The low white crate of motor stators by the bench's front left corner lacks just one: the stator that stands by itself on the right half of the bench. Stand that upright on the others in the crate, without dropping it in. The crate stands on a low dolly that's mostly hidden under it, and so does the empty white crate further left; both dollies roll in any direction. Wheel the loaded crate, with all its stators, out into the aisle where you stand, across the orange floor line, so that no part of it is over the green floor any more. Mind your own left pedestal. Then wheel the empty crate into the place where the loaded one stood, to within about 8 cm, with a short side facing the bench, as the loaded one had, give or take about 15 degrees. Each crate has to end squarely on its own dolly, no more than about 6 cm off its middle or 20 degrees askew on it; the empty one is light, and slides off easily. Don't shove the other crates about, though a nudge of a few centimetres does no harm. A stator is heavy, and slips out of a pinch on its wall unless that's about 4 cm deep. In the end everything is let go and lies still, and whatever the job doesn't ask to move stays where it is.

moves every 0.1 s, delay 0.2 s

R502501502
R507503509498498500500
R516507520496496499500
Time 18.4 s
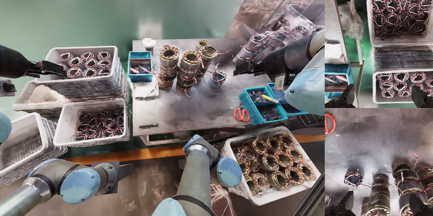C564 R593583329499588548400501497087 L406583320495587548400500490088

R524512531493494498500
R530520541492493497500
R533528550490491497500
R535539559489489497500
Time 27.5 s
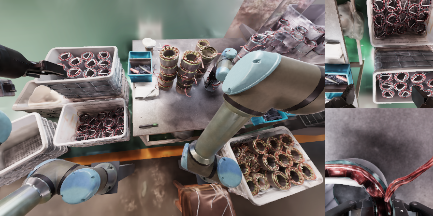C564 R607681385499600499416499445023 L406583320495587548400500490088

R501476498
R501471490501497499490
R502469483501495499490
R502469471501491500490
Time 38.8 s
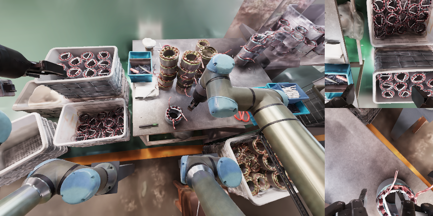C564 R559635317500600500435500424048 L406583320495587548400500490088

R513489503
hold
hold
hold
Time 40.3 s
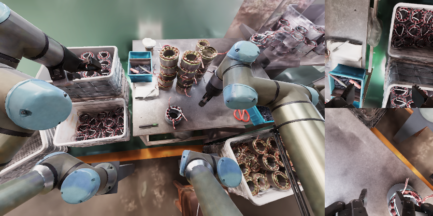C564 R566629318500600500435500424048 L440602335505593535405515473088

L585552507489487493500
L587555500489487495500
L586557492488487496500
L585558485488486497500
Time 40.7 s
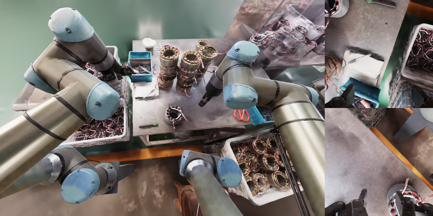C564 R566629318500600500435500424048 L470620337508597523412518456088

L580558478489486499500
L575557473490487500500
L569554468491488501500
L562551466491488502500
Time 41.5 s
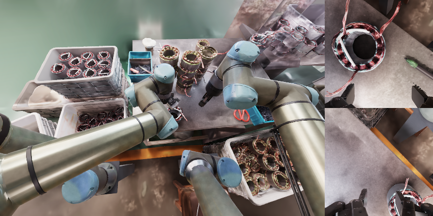C564 R566629318500600500435501424048 L516655318503600504429505430088

L520523480497494502500
L513513488498497501500
L506506495
L501502498
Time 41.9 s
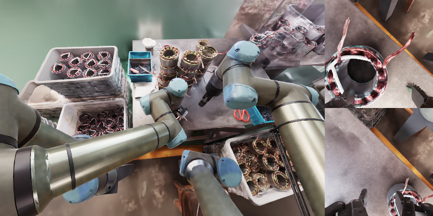C564 R566629318500600500435500424048 L524664310500600500434500425088

hold
hold
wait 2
L500502500500500500487
L501503500500501500487
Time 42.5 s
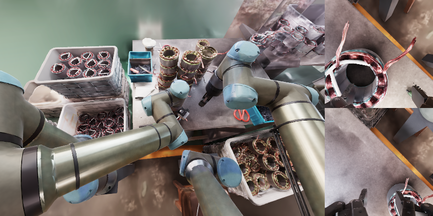C564 R566629318500600500435500424048 L524664310500600500434499425088

L501505500500501500474
L500506500500501500486
L499506500500501500474
L499505500500501500485
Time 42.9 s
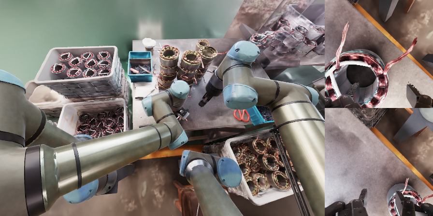C564 R566629318500600500435500424048 L525665310500600500434500425063

L499505500500501500487
L500506500
L499504500
L499504500
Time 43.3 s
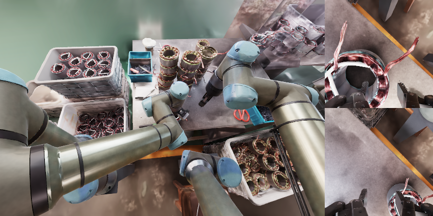C564 R566629318500600500435500424048 L525667310500600500433500426048

L499504500
L499503500
L499503500
L499503500
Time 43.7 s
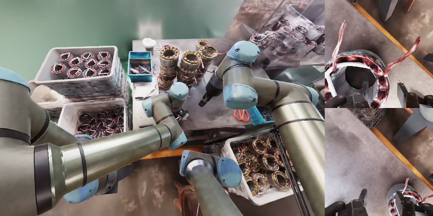C564 R566629318500600500435501424048 L525668310500600500433500426048

L500503500
L499504500
L499504500
L499504500
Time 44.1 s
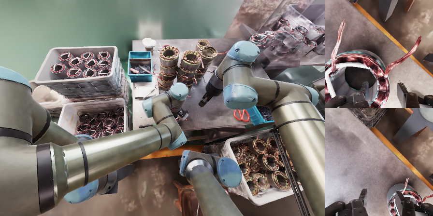C564 R566629318500600500435501424048 L525669310500600500433500426048

L499504500
L499504500
L499504500
L499503500
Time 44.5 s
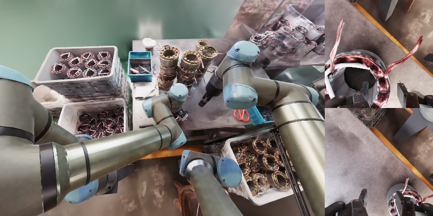C564 R566629318500600500435500424048 L525670310500600500433500426048

L499503500
L499503500
L499503500
L499502500
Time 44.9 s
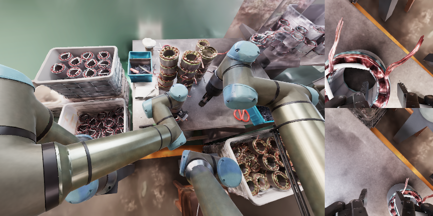C564 R566629318500600500435500424048 L525671310500600500433500426048

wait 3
L500505500
L500508500
L500513500
L500514500
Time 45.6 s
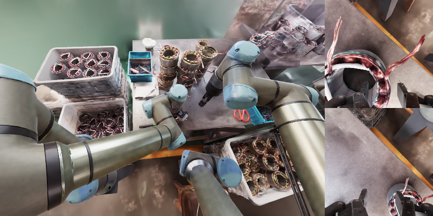C564 R566629318500600500435500424048 L525673310500600500433500426048

L500515500
L500515500
L499515500
L499514500
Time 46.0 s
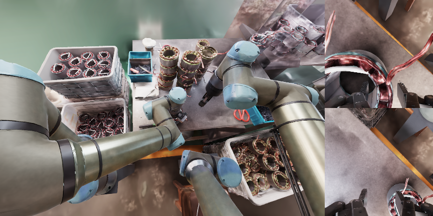C564 R566629318500600500435500424048 L525677310500600500433500426048

L500511500
L500508500
L500504500500500500460
L500502499500500500460
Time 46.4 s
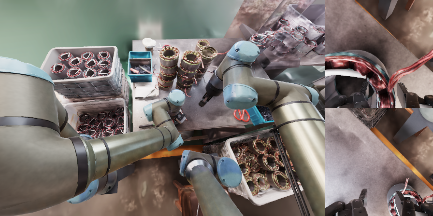C564 R566629318500600500435500424048 L525682310500600500433500426048

L500500500500500500460
L500500500500500500467
L500500500500500500477
L500500500500500500477
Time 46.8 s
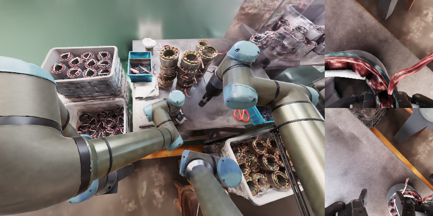C564 R566629318500600500435501424048 L525682310500600500433500426023

L500500500500500500477
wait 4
L500499500
L500498500
L500497500
L500495500
L501494500
L502492501
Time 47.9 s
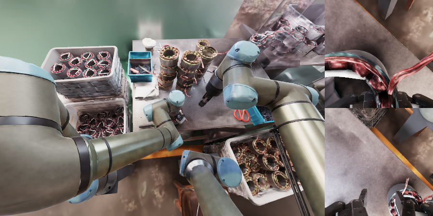C564 R566629318500600500435501424048 L524682309499600499433499426023

L503489501
L503486502
L502479502
L500500500500500500490
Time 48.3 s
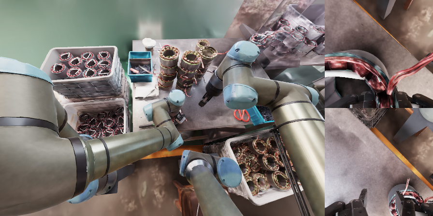C564 R566629318500600500435501424048 L524680309499600499433498426023

L500500500
L502499501
L503503501
L502503501
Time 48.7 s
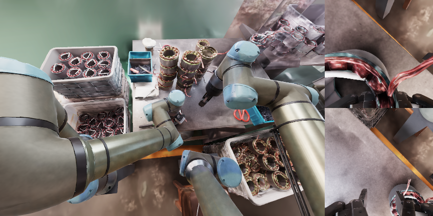C564 R566629318500600500435501424048 L523681309498600499433498426023

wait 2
L500499500
L500498500
L500497499
L500496499
L500495500
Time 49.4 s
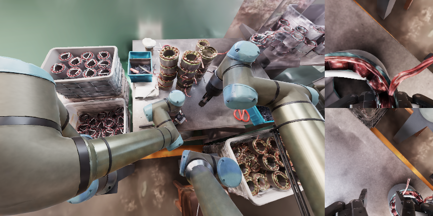C564 R566629318500600500435501424048 L524682309498600499433498426023

L501494501
L502493501
L503492501
L503491501
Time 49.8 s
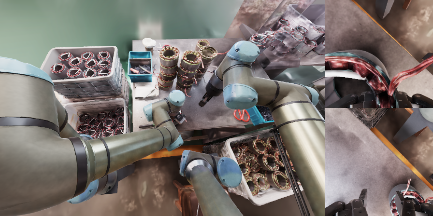C564 R566629318500600500435501424048 L523681309497600498433497426023

L503490502
L504488502
L503487502
L502482502
